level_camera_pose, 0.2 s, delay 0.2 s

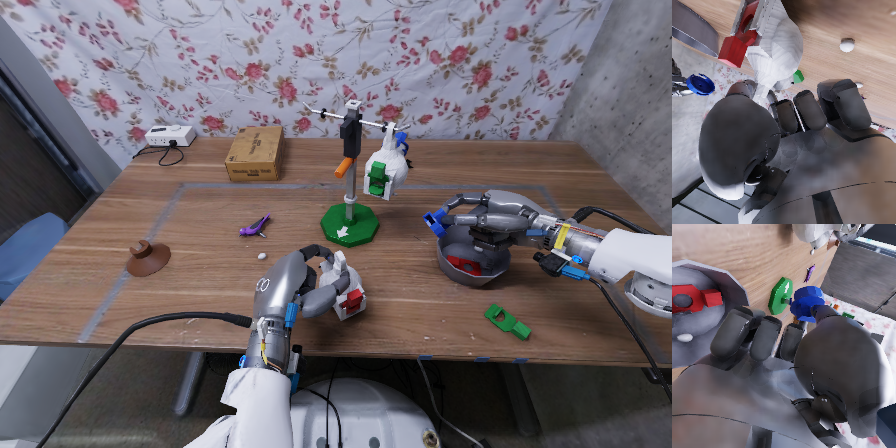R 187 373 371, -97 26 5, -17 -46 -87, 10, tips -36 -151 232, -36 -170 232, -13 -138 139, 5 -143 129, 24 -148 124. L 1 427 296, 68 55 49, -59 1 81, 20, tips -55 153 223, -54 183 224, -25 148 130, -6 152 122, 12 163 111. Camera 538, -1 73 69, 100 1 0
R547593343403526505483454413010t500500500i500500500m500500500r500500500l500500500 L500607324568555549441501581020t500500500i500500500m500500500r500500500l500500500

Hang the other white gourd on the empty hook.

R544594344403523506484453413000 L511601326566568531477479595000i500499500
